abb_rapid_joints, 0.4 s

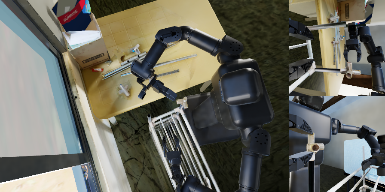R joints -97 -38 114 -84 -93 67 96, 300 -80 196, -69 72 6, -5 3 -100, 46. L joints -90 67 -131 -97 68 -38 -49, 365 133 98, -4 -98 -19, -100 4 0, 50. Camera 525 188 1382, -4 -25 -97, -98 17 0
T_ROB_R: MoveAbsJ [-96.7,-38.4,114.2,-84.0,-93.4,67.1,95.7], vmax, fine, tool0;
T_ROB_R: g_MoveTo 46.1;
T_ROB_L: MoveAbsJ [-89.9,66.7,-131.5,-96.6,67.9,-38.3,-49.3], vmax, fine, tool0;
T_ROB_L: g_MoveTo 49.9;

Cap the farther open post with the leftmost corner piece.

T_ROB_R: MoveAbsJ [-100.8,-39.2,114.2,-84.1,-91.7,69.3,99.6], vmax, fine, tool0;
T_ROB_R: g_MoveTo 46.9;
T_ROB_L: g_MoveTo 49.8;
